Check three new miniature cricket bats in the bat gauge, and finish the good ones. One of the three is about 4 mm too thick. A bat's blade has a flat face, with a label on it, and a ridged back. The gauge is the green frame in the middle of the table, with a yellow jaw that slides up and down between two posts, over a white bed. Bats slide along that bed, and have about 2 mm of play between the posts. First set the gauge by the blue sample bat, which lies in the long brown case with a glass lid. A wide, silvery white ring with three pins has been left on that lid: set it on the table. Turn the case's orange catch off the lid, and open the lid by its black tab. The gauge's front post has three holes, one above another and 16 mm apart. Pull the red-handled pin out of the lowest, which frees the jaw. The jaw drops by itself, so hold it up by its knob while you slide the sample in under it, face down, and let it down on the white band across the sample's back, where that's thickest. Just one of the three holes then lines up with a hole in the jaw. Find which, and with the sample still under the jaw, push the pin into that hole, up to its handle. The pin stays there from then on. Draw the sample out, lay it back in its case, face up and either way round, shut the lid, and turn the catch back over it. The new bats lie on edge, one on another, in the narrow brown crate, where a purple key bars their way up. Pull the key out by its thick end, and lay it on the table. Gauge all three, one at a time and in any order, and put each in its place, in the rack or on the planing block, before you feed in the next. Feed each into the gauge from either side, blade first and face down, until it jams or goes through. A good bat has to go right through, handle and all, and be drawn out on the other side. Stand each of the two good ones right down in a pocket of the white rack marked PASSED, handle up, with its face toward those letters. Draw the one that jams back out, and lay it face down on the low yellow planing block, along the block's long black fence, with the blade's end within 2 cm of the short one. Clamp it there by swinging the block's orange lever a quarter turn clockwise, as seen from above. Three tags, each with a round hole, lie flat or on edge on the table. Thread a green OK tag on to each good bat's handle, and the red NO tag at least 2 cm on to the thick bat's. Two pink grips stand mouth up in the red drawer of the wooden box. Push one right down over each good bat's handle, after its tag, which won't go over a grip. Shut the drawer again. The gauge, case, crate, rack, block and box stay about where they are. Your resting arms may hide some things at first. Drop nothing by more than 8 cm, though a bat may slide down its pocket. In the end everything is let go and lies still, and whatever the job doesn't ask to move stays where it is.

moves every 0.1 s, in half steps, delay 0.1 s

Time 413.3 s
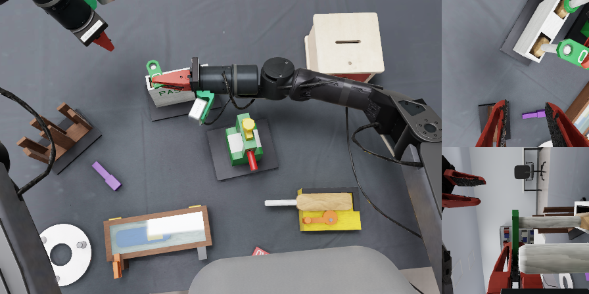C577 R467678326400501498501600497006 L447664338527596494565477427031

R500484500
R498484500
R498484502
R498484500
R498482502
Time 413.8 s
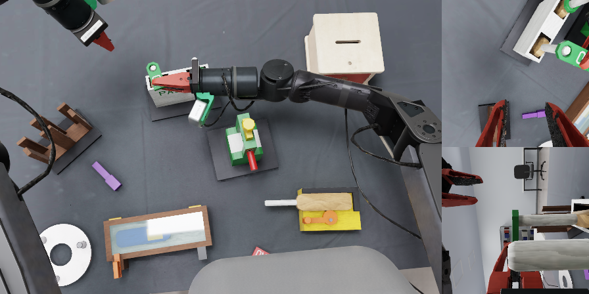C577 R467679326400501498501600497007 L447664338527596494565477427031

R500482502
R500482502
R500480502
R500482502
R500488500
R500490502
R500494502
hold
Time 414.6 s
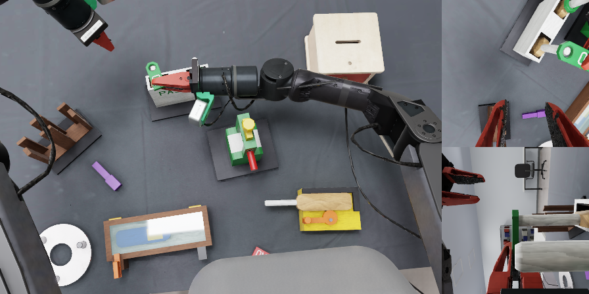C577 R467678326400501497501600497007 L447664338527596494565477427031

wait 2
R500502502
R500504502
R500506500500500502495
R500506498
R500508498
R500508498
R498508498500498502495
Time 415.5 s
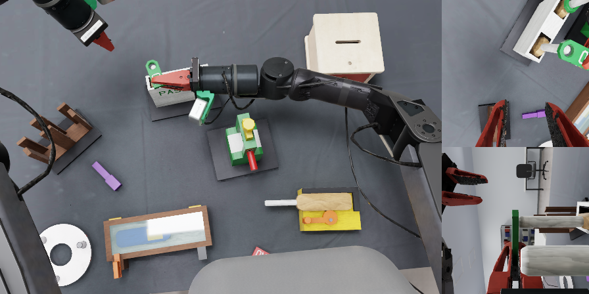C577 R467678326400500497500600499007 L447664338527596494565477427031

R498510498
R498512498
R500512496
R500512498
R500512498
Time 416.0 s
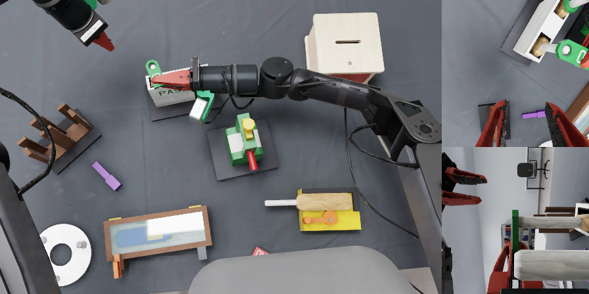C577 R467678326400499496499600499007 L447664338527596494565477427031

R500510498
R498508496
R498506496
R498506496
R500504498
hold
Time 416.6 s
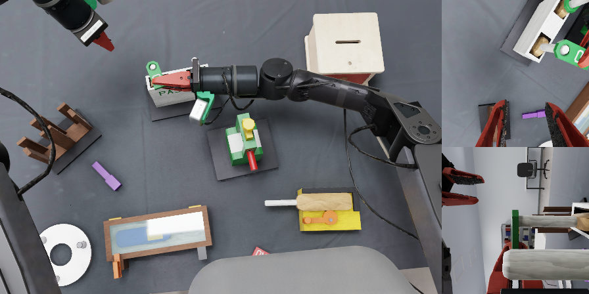C577 R467680326400499496499600499007 L447664338527596494565477427031

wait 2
R500514498
R500524500
R500532500
R498532498
R498532498498500500495
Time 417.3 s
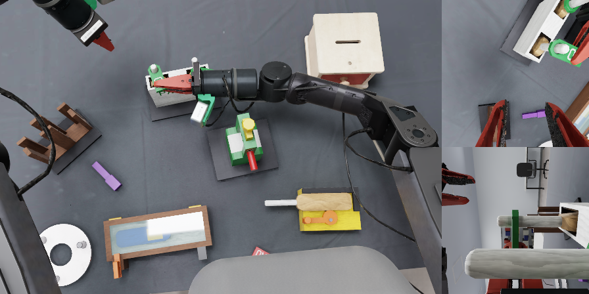C577 R467684326400499496499600499007 L447664338527596494565477427031

R498530498
R498522500
R498514500
R498510500498498500495
R500508500
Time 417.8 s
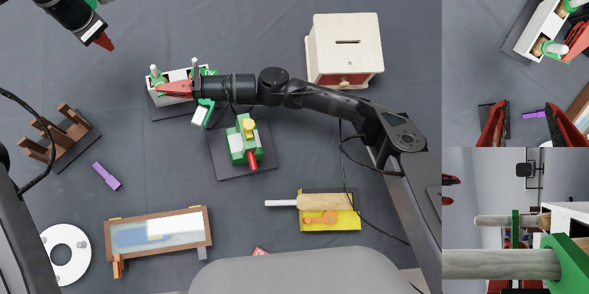C577 R467690326400499496499600498007 L447664338527596494565477427031

R500508500
R500504498
hold
hold
hold
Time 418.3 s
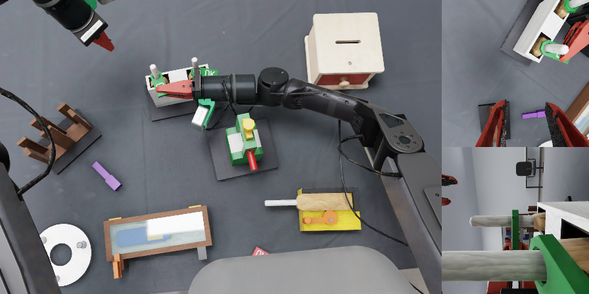C577 R467691326400499496499600497007 L447664338527596494565477427031

R500502500500500500518
R500500502500500500518
R500500500500500500513
hold
hold
hold
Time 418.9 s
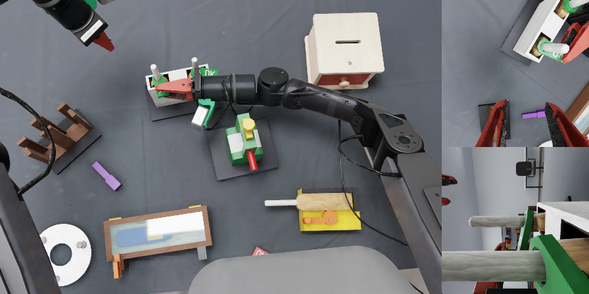C577 R467691326400499496499600497023 L447664338527596494565477427031

hold
R508500501
R516500501
R520500502
R520500504
R518500504
R516500503
R516500503
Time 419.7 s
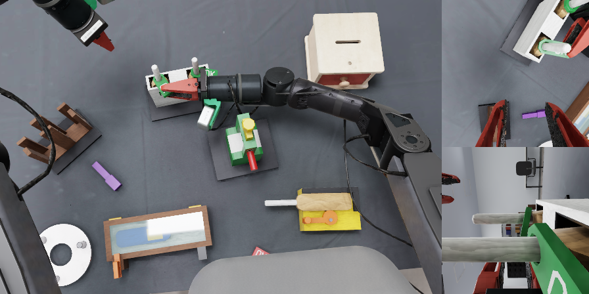C577 R470691326400499496499600497023 L447664338527596494565477427031

R514500503
R514500503
R512500503
R508500501
R504488502
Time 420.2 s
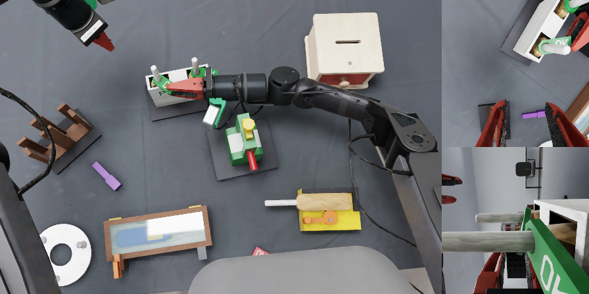C577 R473691327400499496499600497023 L447664338527596494565477427031

R502476502
R502476504
R503484506
R503490506
R502492502
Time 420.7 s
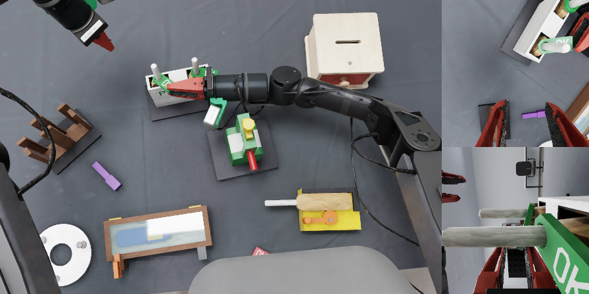C577 R473689326400499496499600496023 L447664338527596494565477427031

R500492502
R500492504
R500494504
hold
hold
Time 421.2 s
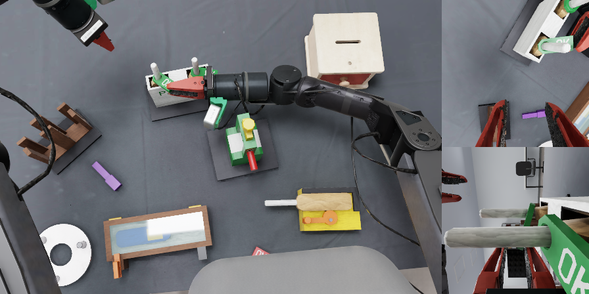C577 R473689326400499496499600497023 L447664338527596494565477427031

hold
L502504498
L509512493500506500500
L517526486500512502500
L524540478500516502500
L533556465498520502500
